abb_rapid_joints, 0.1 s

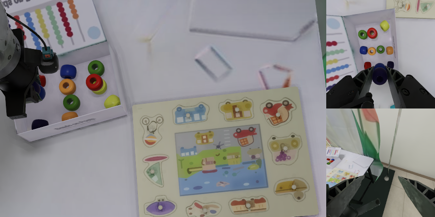R joints 11 34 -11 -120 66 33 31, 354 -396 328, 75 31 -58, 38 -92 0, 78. L joints -26 -51 75 -88 -57 15 -36, 403 330 90, 0 0 -100, -99 -15 0, 27. Camera 154 6 858, 27 13 -95, 4 -99 -12
T_ROB_R: MoveAbsJ [10.9,33.7,-11.4,-119.9,66.4,32.6,31.2], vmax, fine, tool0;
T_ROB_R: g_MoveTo 78.4;
T_ROB_L: MoveAbsJ [-25.8,-51.3,75.2,-87.6,-57.1,14.6,-35.7], vmax, fine, tool0;
T_ROB_L: g_MoveTo 26.8;

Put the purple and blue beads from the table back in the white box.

T_ROB_L: MoveAbsJ [-24.3,-51.2,74.6,-85.9,-58.7,15.4,-35.6], vmax, fine, tool0;
T_ROB_L: g_MoveTo 16.6;
